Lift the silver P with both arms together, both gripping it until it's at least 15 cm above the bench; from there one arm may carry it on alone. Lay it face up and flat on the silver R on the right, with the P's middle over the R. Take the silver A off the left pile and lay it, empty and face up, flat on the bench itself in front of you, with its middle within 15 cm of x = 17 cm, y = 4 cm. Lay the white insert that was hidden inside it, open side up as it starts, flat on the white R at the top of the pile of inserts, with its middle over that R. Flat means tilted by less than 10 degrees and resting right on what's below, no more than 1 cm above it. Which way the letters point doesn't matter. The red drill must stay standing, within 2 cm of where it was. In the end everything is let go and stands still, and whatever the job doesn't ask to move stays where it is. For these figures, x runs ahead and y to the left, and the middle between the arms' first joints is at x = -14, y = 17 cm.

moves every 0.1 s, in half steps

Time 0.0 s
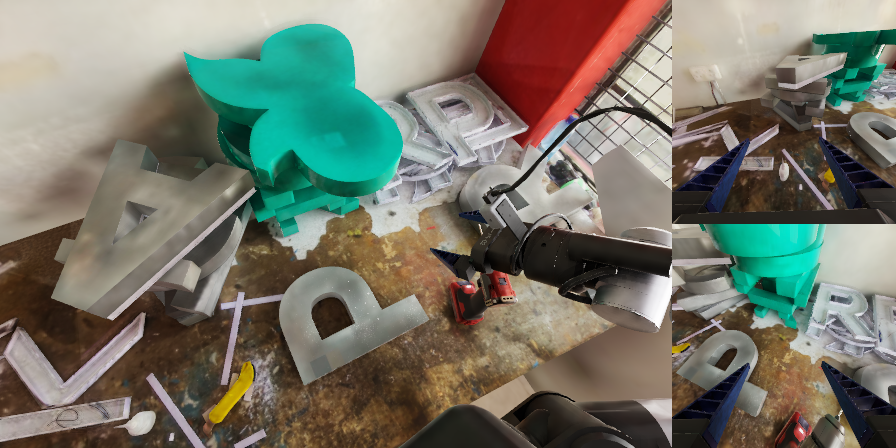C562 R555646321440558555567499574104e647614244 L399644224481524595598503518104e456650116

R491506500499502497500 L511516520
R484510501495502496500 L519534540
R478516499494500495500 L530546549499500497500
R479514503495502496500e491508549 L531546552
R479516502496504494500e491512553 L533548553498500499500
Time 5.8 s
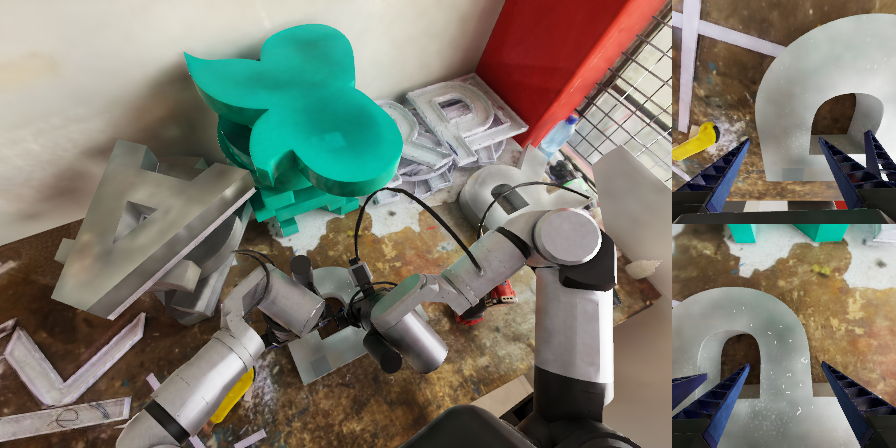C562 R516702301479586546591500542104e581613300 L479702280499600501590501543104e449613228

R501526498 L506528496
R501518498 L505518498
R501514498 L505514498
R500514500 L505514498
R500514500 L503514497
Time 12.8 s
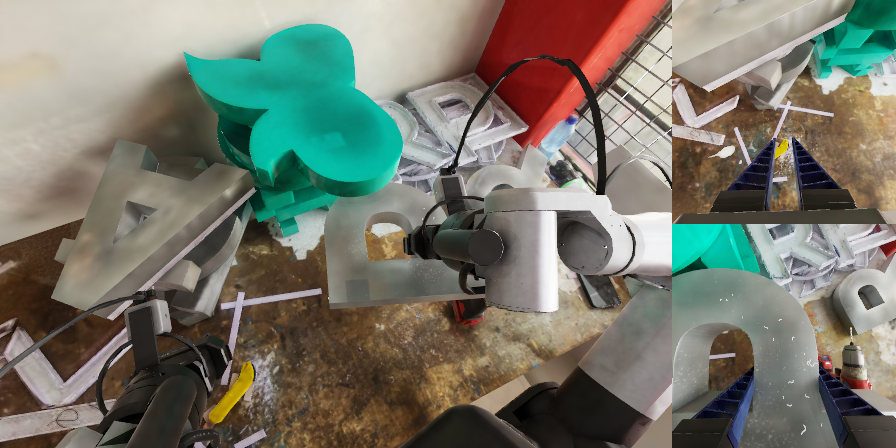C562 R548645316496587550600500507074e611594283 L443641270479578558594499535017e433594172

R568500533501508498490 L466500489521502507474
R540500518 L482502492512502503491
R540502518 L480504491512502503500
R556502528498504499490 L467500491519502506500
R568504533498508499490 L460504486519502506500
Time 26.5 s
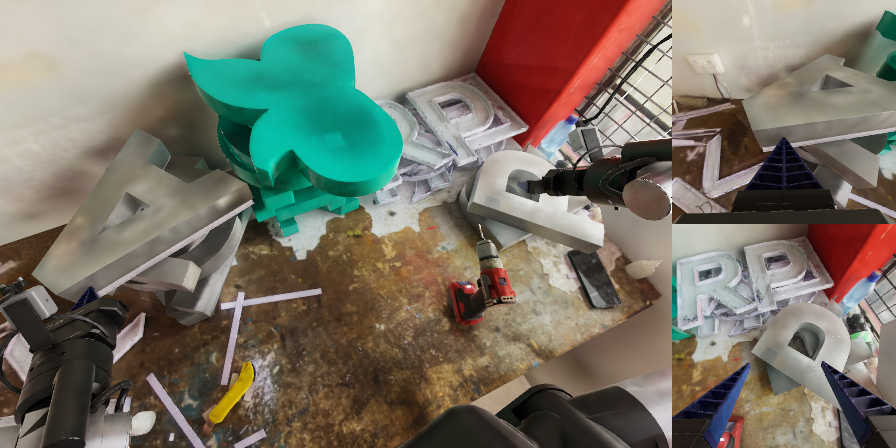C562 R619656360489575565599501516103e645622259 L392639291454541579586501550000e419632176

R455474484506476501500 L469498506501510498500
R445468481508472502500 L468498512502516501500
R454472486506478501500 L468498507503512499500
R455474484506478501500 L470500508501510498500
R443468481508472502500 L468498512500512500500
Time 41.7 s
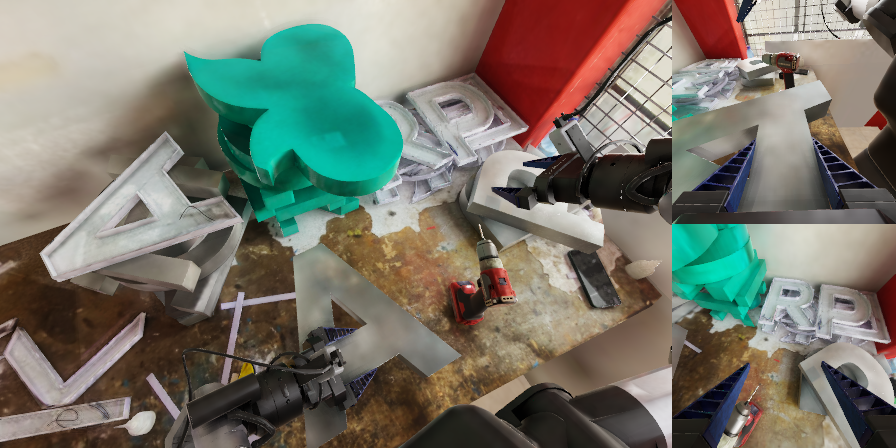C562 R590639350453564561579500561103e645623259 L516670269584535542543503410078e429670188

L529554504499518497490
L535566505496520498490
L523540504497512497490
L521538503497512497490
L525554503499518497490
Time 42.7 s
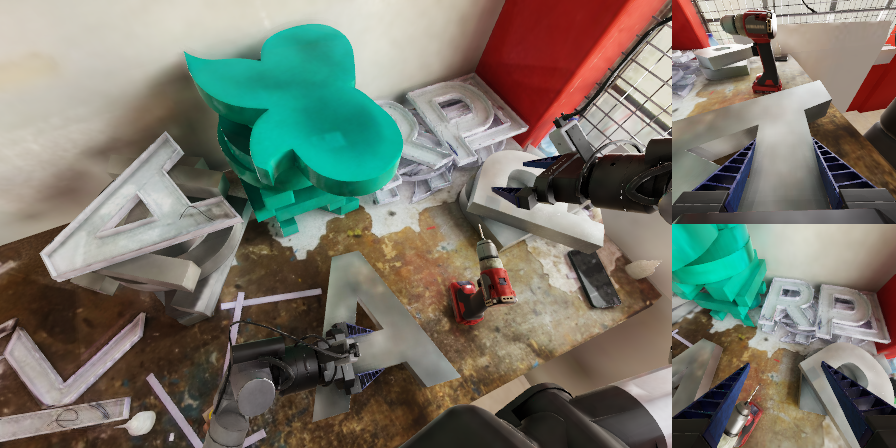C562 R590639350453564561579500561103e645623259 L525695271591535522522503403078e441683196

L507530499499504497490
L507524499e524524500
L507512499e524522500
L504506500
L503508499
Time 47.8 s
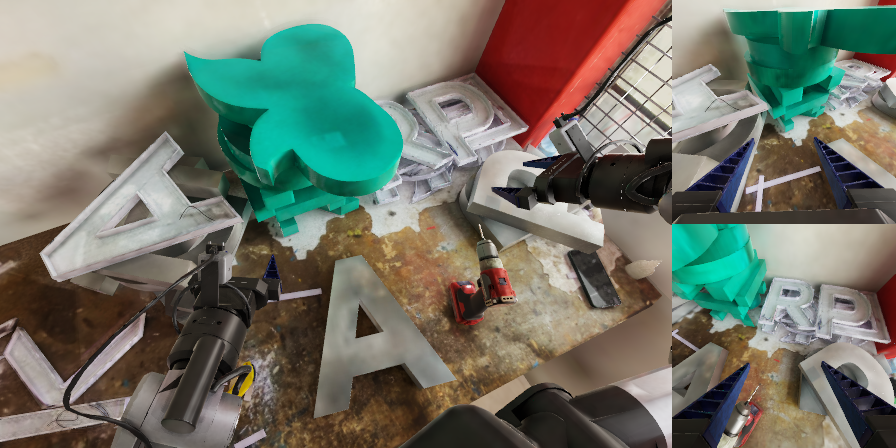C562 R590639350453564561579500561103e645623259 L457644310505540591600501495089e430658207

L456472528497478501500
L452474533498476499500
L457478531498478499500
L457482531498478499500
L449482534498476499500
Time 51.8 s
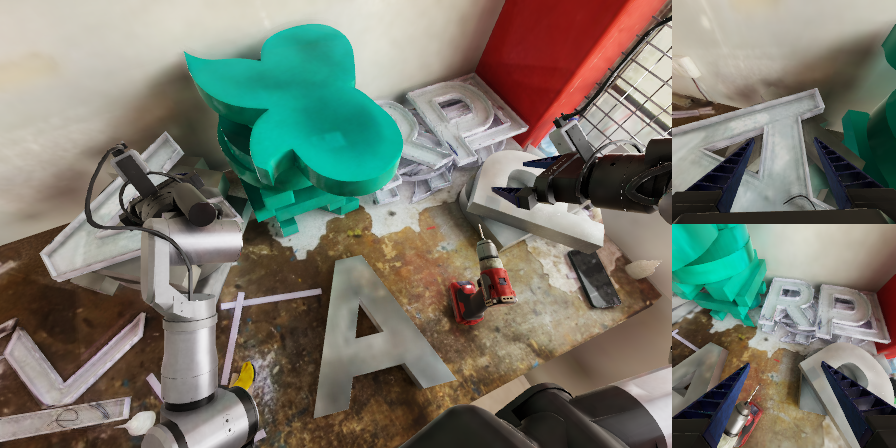C562 R590639350453564561579500561103e645623259 L406639344440543567574500567089e456629237

L490522508
L494524508
L494528508
L495526506
L496518505
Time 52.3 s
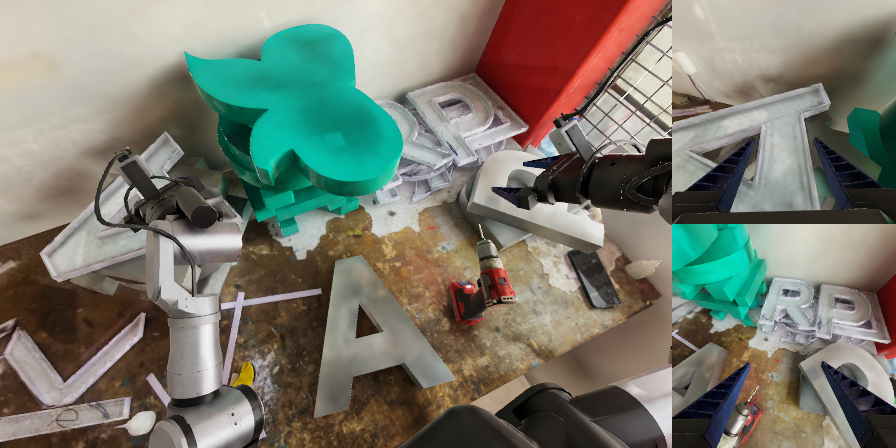C562 R590639350453564561579500561103e645623259 L404644346440543567574500567089e458630238

L498514504
L500514500
L502514501
L500512500
L500510500
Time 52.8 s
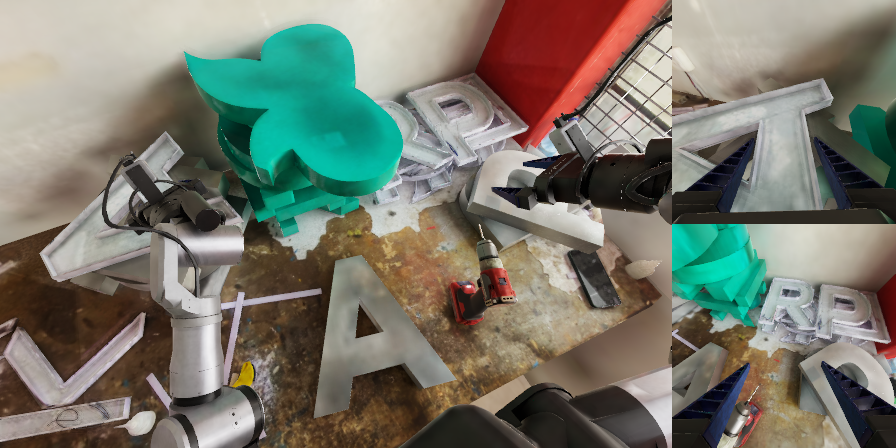C562 R590639350453564561579500561103e645623259 L404648346440543567574500567089e457632238

L500510500
L498506499498500499460
L498504499499500497460
L502502501499500497460
L502502501501500498460
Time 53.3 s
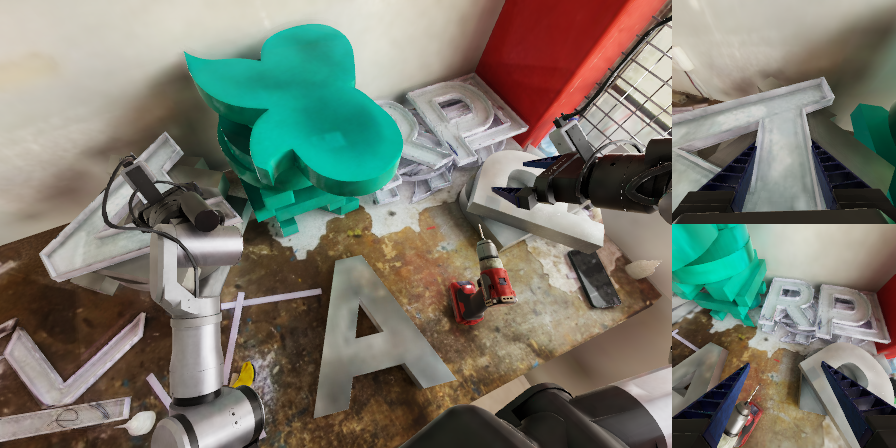C562 R590639350453564561579500561103e645623259 L404648346440544567574500567070e457632238

L502502501500500500460
L502502501500500500460
hold
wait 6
L503488499
L502474495
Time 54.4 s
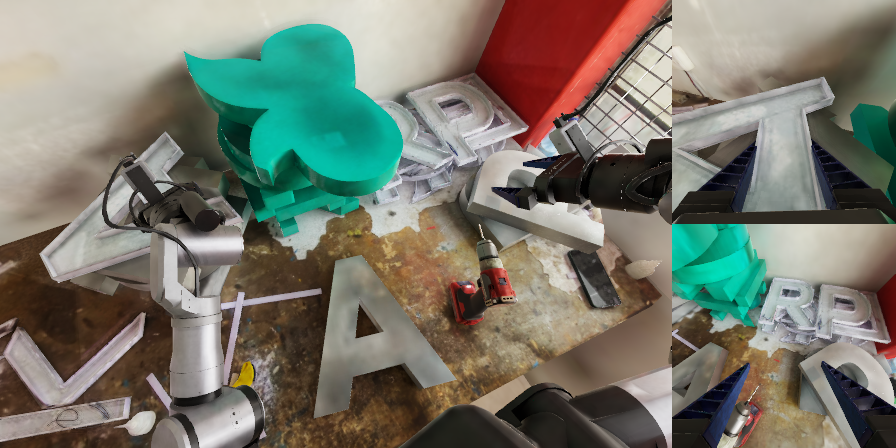C562 R590639350453564561579500561103e645623259 L404648346440544566574500567070e458632238

L502462492
L498452495
L499464497
L498480499
L496490498
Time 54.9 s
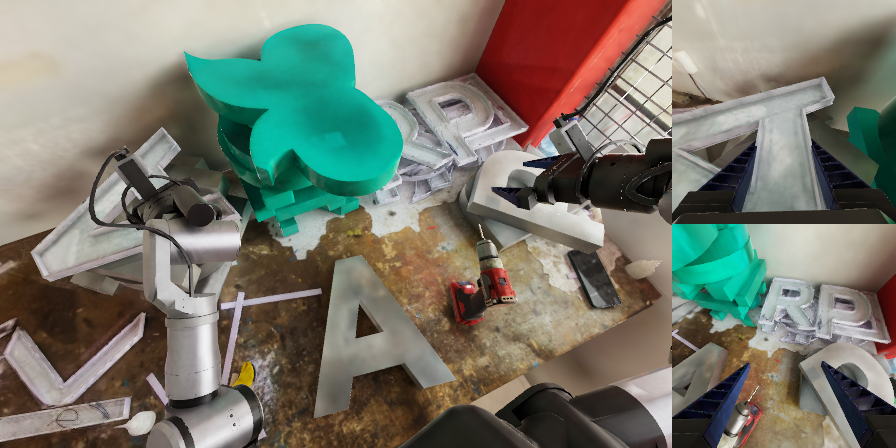C562 R590639350453564561579500561103e645623259 L405643345440545566574500567070e458629238

L497490501
L497488501
L497488501
L499486502
L500488500
L500488500
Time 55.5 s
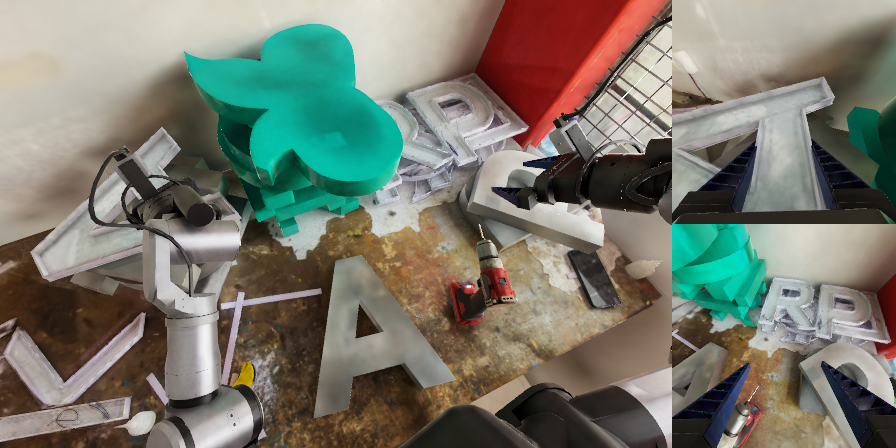C562 R590639350453564561579500561103e645623259 L405643345440545566574500567070e458629238

L497490501
L496490500
L497488501
L501486503
L500488500
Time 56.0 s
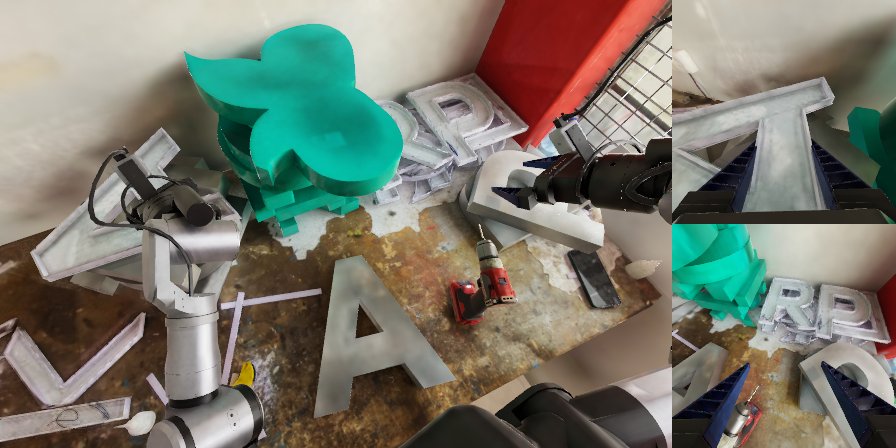C562 R590639350453564561579500561103e645623259 L404643345440545566574500567070e458629238

L500488500
L497490501
L496490500
L497488501
L499486502
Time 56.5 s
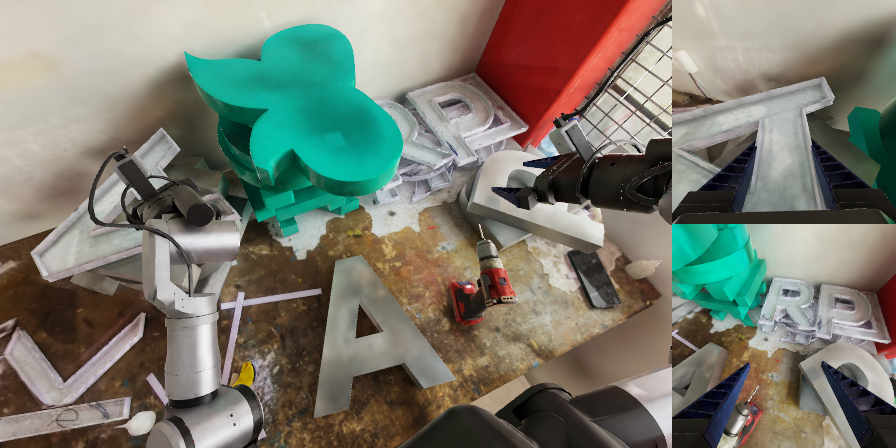C562 R590639350453564561579500561103e645623259 L404643345440545566574500567070e458629238

L499488502
L500488500
L500488500
L498492499
L495494498
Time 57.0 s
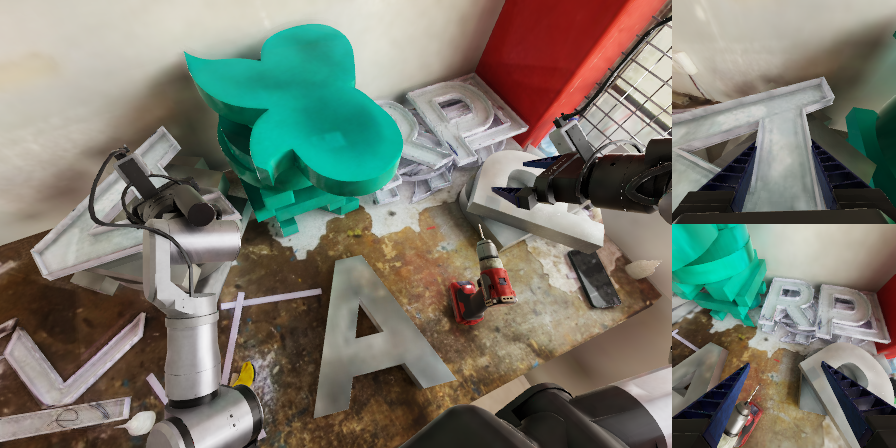C562 R590639350453564561579500561103e645623259 L405642345440544567574500567070e456630237

L495494498
L509492476500508500490
L523492454500516500490
L532488444503522503490
L541486444503524503490
L539486439502522501490
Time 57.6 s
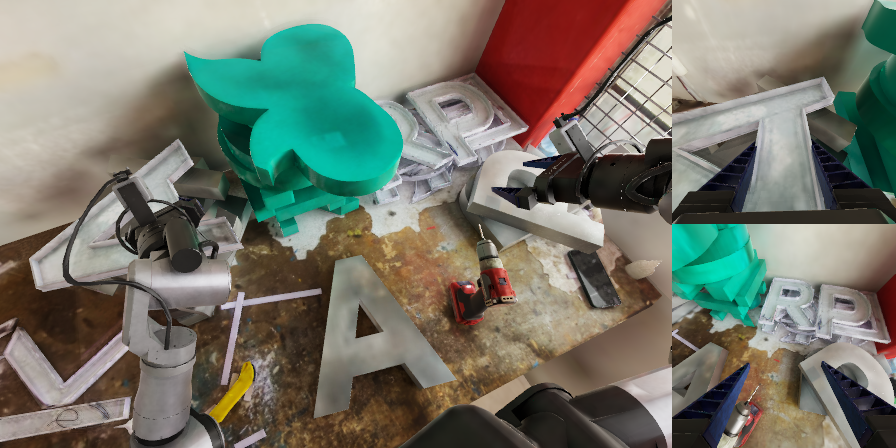C562 R590639350453564561579500561103e645623259 L412642333451545575584500555070e441641226

L521488463502512501490
L521488463503514503490
L532490449501520503490
L534488436502520501490
L522488462502512501490
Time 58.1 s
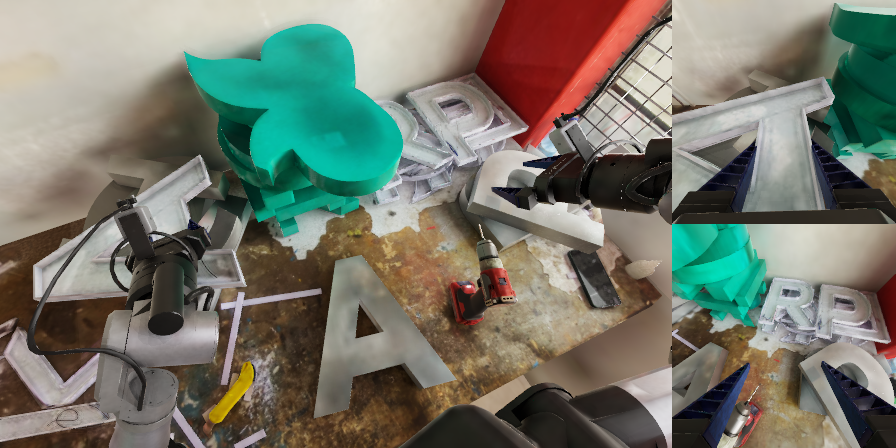C562 R590639350453564561579500561103e645623259 L420641321463545581591500542070e433647215

L522488462501514503490
L533490447501520503490
L535486437504520502490
L522490462504512502490
L522490462501514503490
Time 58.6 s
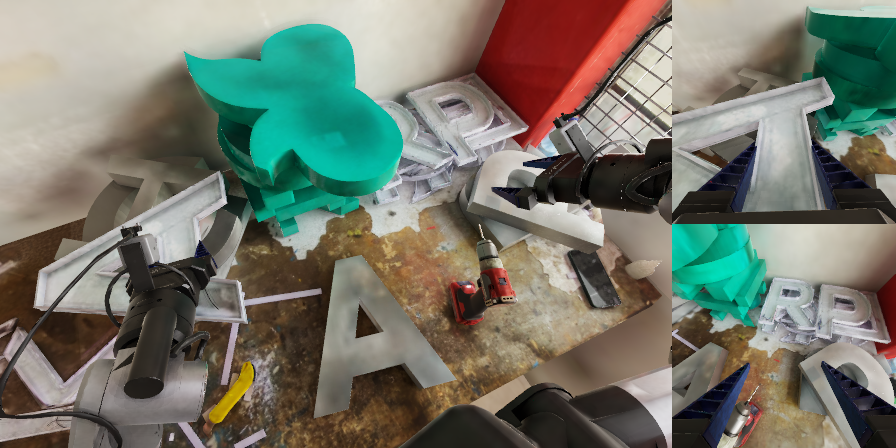C562 R590639350453564561579500561103e645623259 L427640311474544586596500529070e428650207

L534490450501520503490
L538486440504520502490
L524492462502512501490
L526492463501514503490
L539492452501520503490
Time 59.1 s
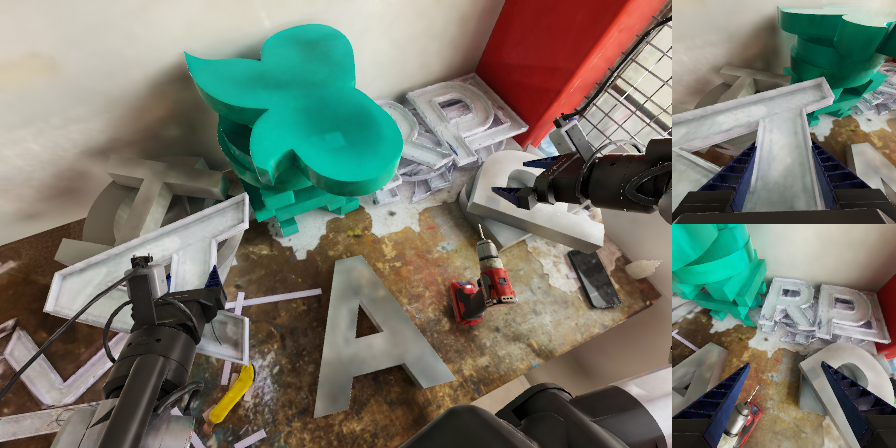C562 R590639350453564561579500561103e645623259 L436639300489545589599500513070e425652199

L543488445502520501490
L525490465502512501490
L528492469503512503490
L545494459501520503490e492500470
L555492452501522503490e491498467
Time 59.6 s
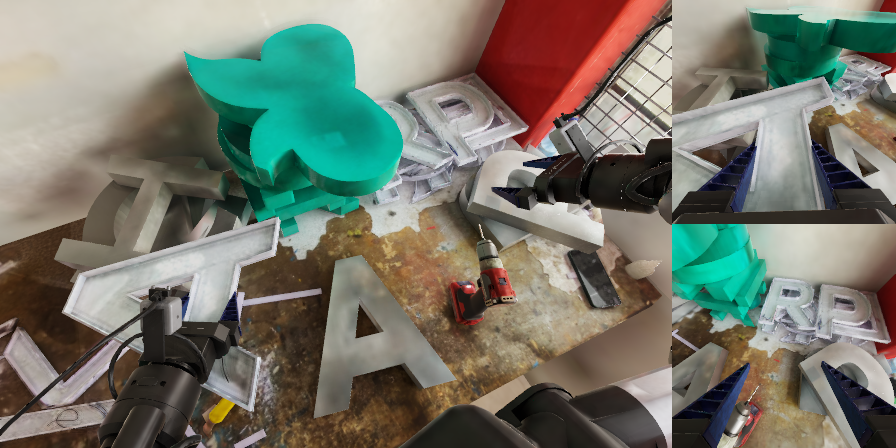C562 R590639350453564561579500561103e645623259 L447638289504545589600499496070e423654192

L529490471504512502490
L533492476504514502490
L552496469502520501490
L563494463502522501490
L535496476501512503490
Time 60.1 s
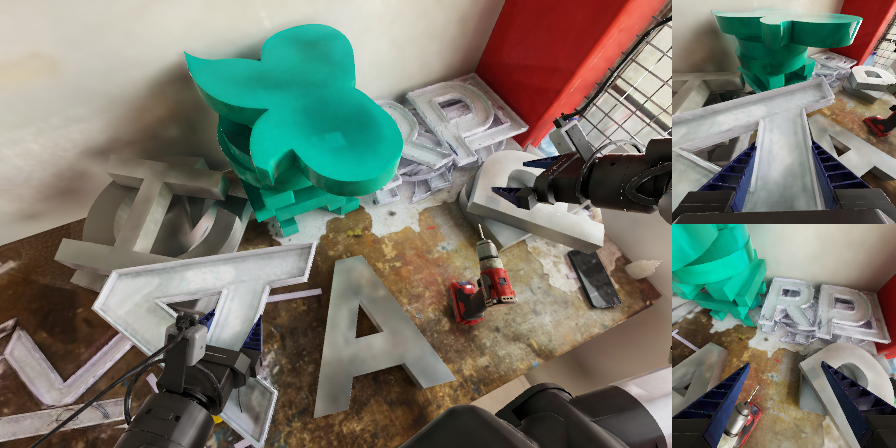C562 R590639350453564561579500561103e645623259 L461637280520544588598499479070e423655189

L537498482503514503490
L556502477502520501490
L568502472502524501490
L541498483502514501490
L541502488502514501490
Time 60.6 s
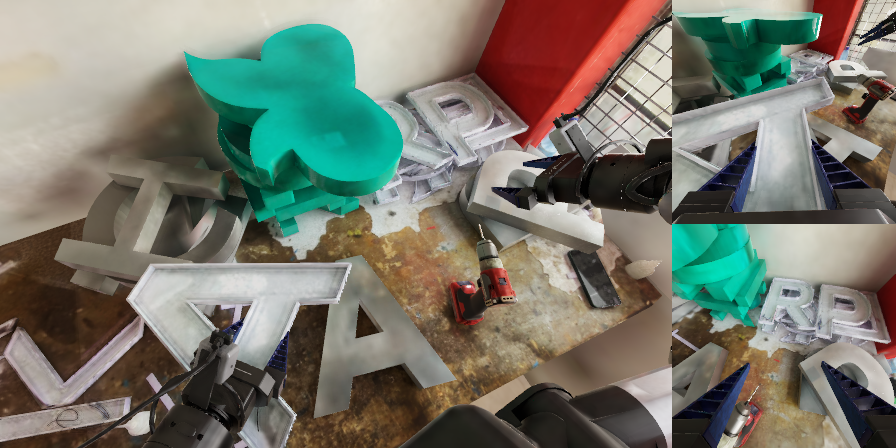C562 R590639350453564561579500561103e645623259 L473639275533544584593500464070e424657190

L558508485502520501490
L570514481502526501490
L568524487502526501490
L563534491502526501490
L559536492502524501490
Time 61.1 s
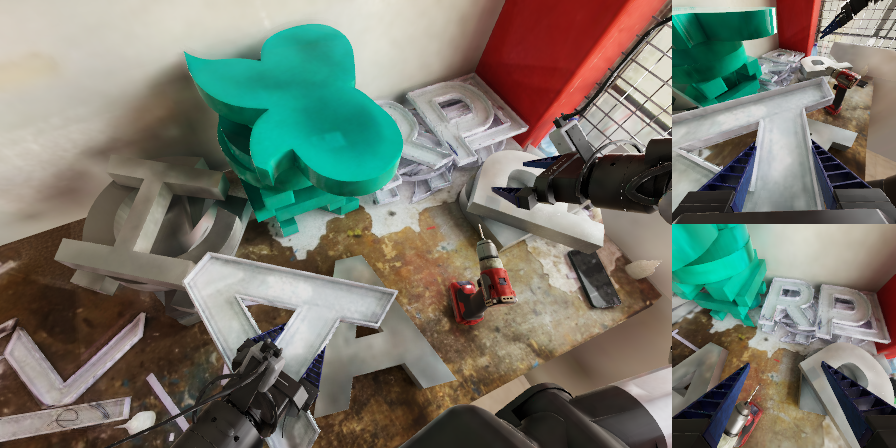C562 R590639350453564561579500561103e645623259 L490644271550543575583501444070e427663193

L551544495500524500490
L547552497500526500490
L547556499498524499490
L542560499500522500490
L537564501500522500490
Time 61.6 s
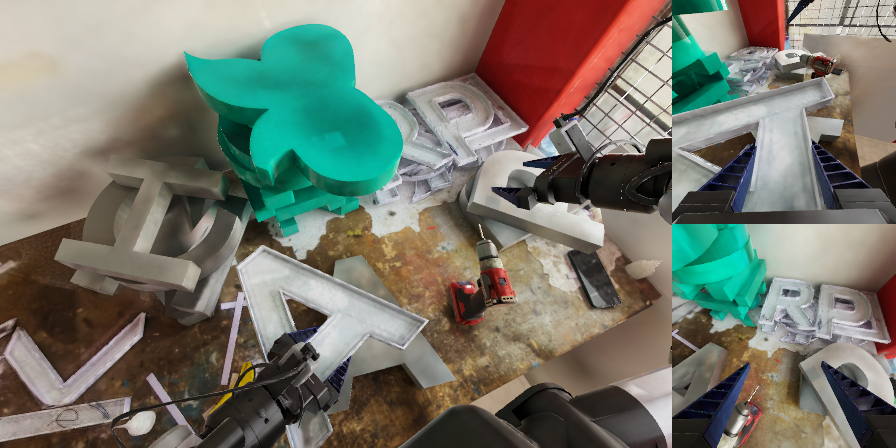C562 R590639350453564561579500561103e645623259 L501656271564543563570502428070e433673194

L534566502498522499490
L521540503498514499490
L517540501498512499490
L523554502501518498490
L529568500498520499490
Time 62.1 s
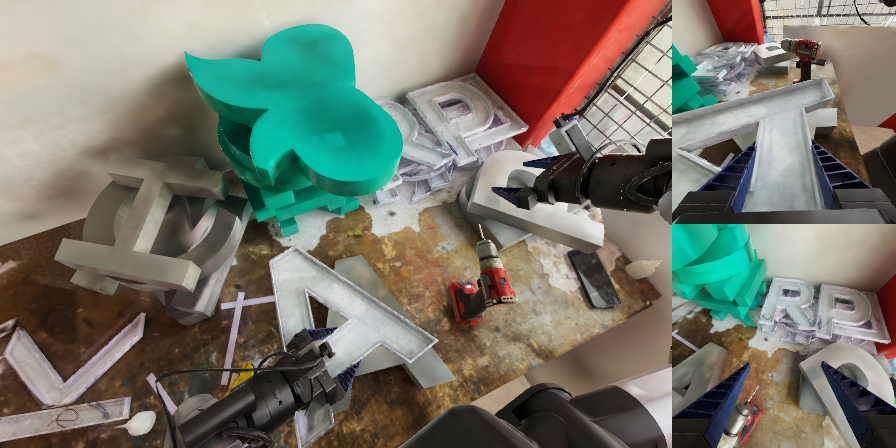C562 R590639350453564561579500561103e645623259 L508672271575543550555502417070e439682192

L518542499498512499490e510514492
L515542500500510500490
L517558501500514500490
L522570501498516499490
L514544502499510497490
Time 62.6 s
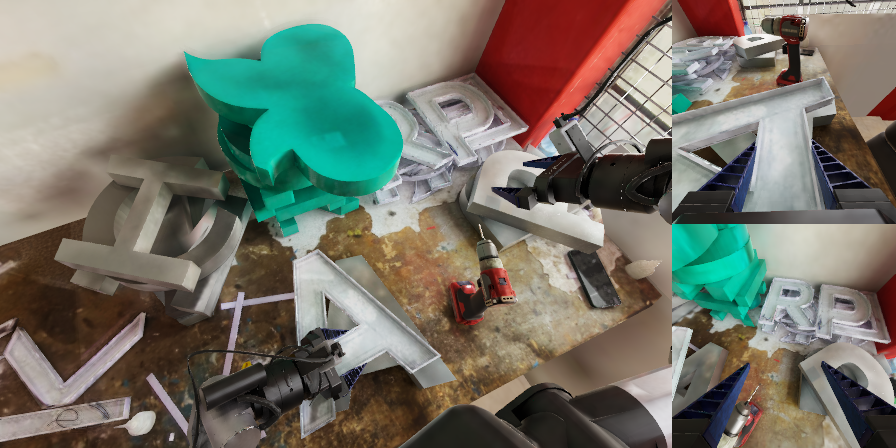C562 R590639350453564561579500561103e645623259 L513685271580544541545502411070e443686190

L509536500
L504538500500502500490
L504540500
L504532502500502500490
L503526499
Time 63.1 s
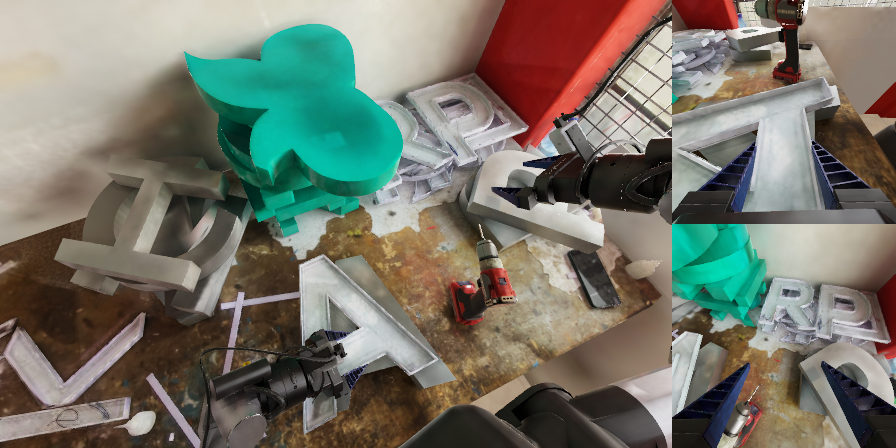C562 R590639350453564561579500561103e645623259 L514695272581544539543501410070e446689188

L501514498
L501510498
L502510501
L502512501
L500512500
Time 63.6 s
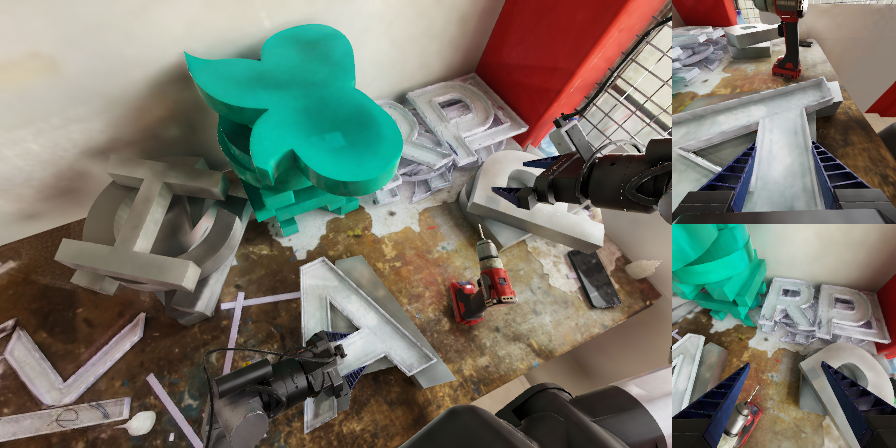C562 R590639350453564561579500561103e645623259 L514698272581544539543501410070e447691186

L500512500
L500510500
L502508501
L502504501
hold
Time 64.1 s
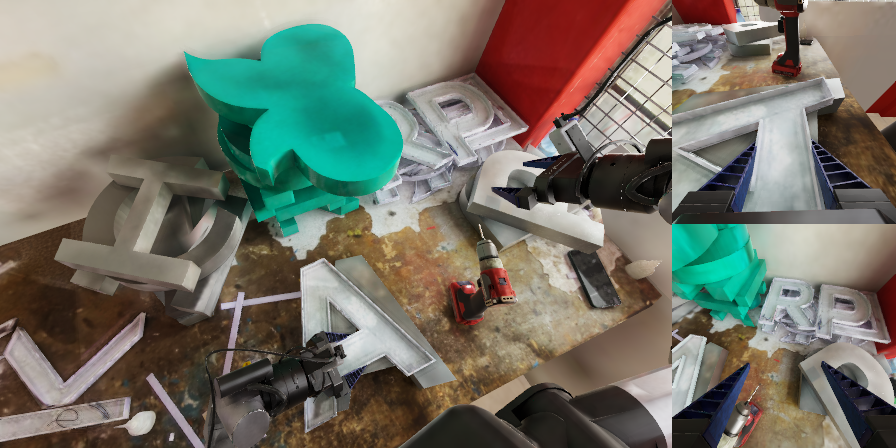C562 R590639350453564561579500561103e645623259 L514700272581544539543501410070e448691186

hold
hold
L500500500503502499520
L500500500501502498520
L500500500498500499517
hold
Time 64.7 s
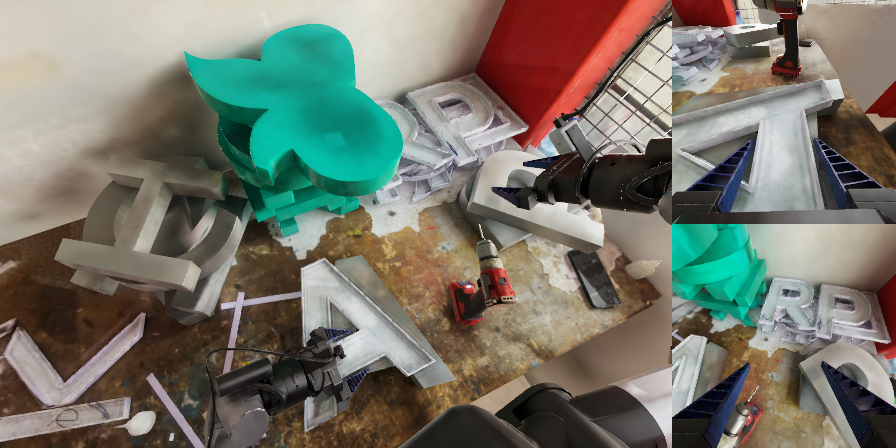C562 R590639350453564561579500561103e645624259 L514700272582543538542501409089e448691186

hold
hold
hold
R482510481500490500483 L499476497
R464520464500482500483 L498452499
R453526454500478500490 L481446494
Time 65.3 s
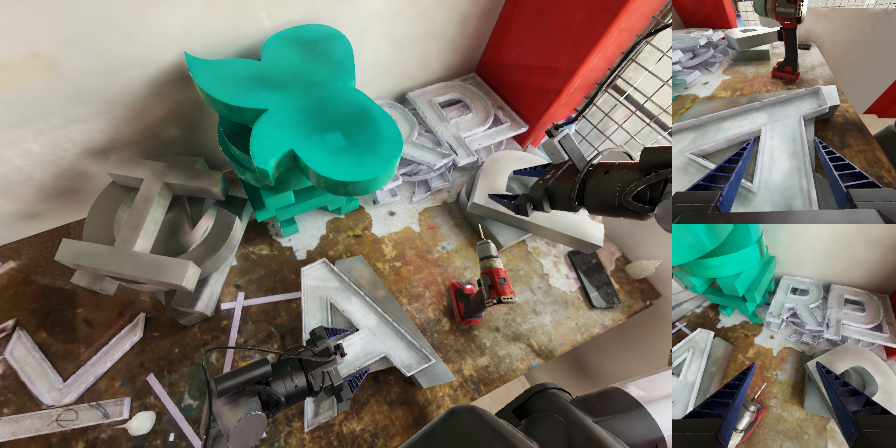C562 R586641345448564556573500568088e646625258 L514694271582543538542500409089e446689187

R449526453500476500500 L465454486502498501500
R450526451498476499500 L456458485
R469516471500486500500 L473472492
R469516471500484500500 L466482489502496501500
R459522459500478500500 L450482479500494500500
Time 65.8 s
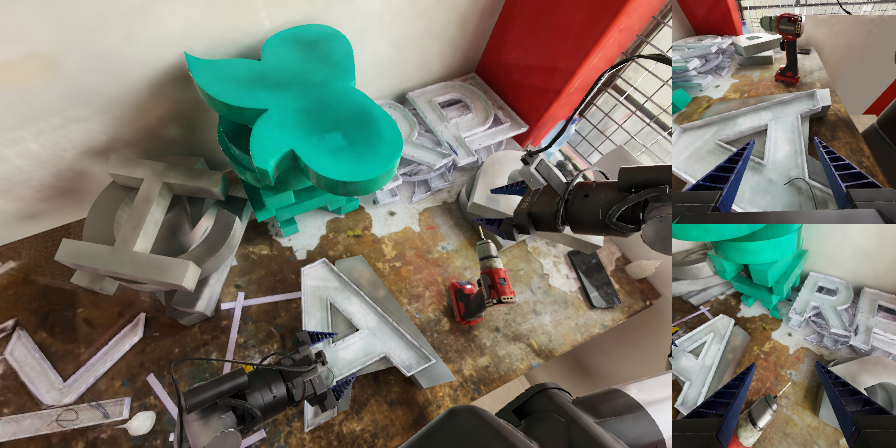C562 R576646337440565547562500579087e647628256 L506686268581543540543501410089e441686185

R450526451499476502500 L436482475500492500500
R467518467499486502500 L458488485
R468518470500486500500 L458488485
R457520459500480500500 L448482479500496500500
R450526451500476500500 L436480477499492502500
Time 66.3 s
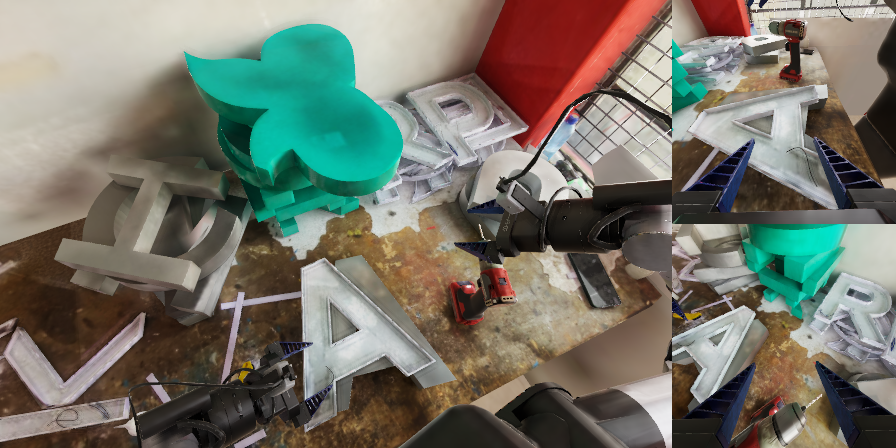C562 R564652325432565534545500589087e647630256 L492681262579543543547501412089e437682177

R468516468500484500500 L461488484
R468516468500484500500 L460484486500496500500
R456522458500480500500 L450478479500496500500
R448526450498476499500 L437474480500492500500
R467516467500484500500 L458484485
